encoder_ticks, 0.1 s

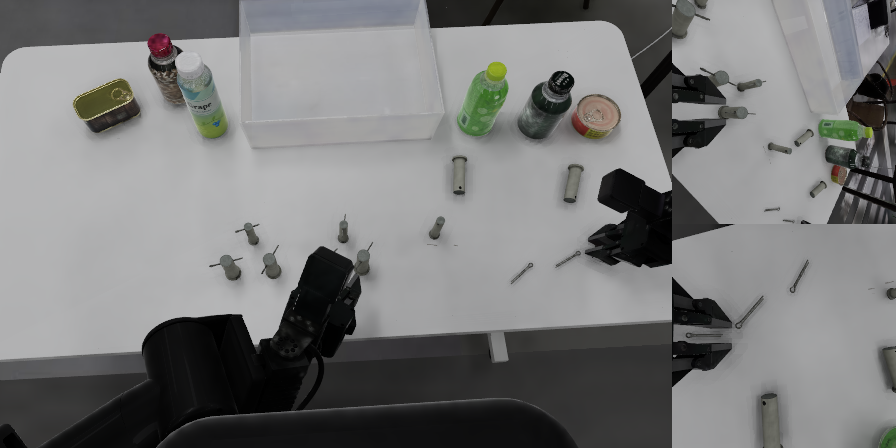R joints -40 -61 65 -70 -17 13 51, 440 -413 22, 12 32 -94, 93 -36 0, 17. L joints -7 33 -51 -125 50 42 43, 354 -1 107, 68 -36 -63, -47 -88 0, 16. Camera 143 11 846, 38 0 -93, 1 -100 0
1597,1352,2783,1254,1860,2198,2631,17,1967,2424,1472,622,2615,2531,2539,16

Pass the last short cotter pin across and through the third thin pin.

1600,1361,2785,1273,1862,2186,2629,0,1967,2424,1472,622,2615,2531,2539,17
